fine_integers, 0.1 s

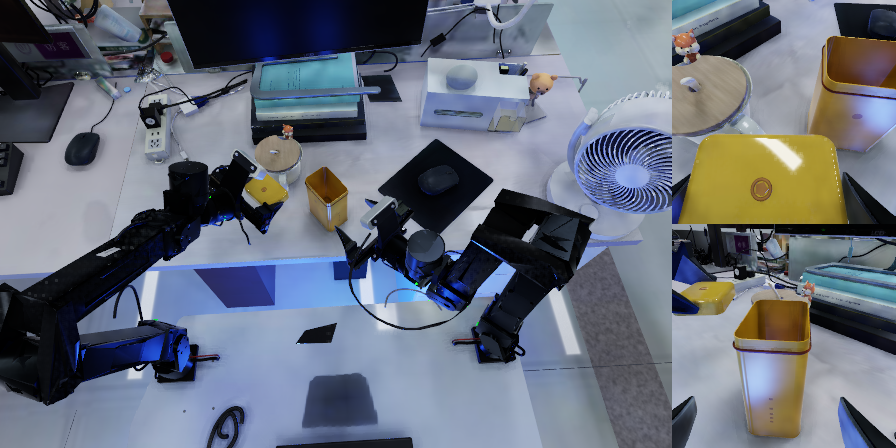R 244 -53 98, 75 65 -12, 65 -76 0, 84. L 303 128 112, 56 -62 -55, -73 -68 2, 85. Camera -157 -8 826, 47 -1 -88, -6 -100 -2
24427,-5256,9780,-19253,-7116,-17135,8421,30345,12767,11180,22618,-9733,12117,8489

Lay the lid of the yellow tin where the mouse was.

23036,-6579,9795,-19386,-7081,-17120,8771,31427,14694,8690,22647,-9608,12233,6804
